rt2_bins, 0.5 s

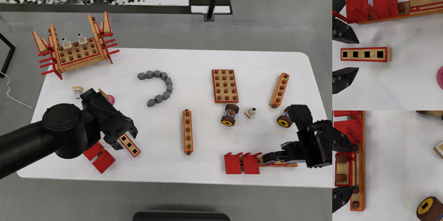R 323 -291 44, -4 2 -100, 3 -100 -2, 64. L 382 232 51, -7 -7 -100, 69 -72 0, 49. Camera 213 86 740, 39 1 -92, 2 -100 0

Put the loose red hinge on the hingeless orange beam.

0 128 128 128 128 128 128 200 128 129 126 126 129 130 132
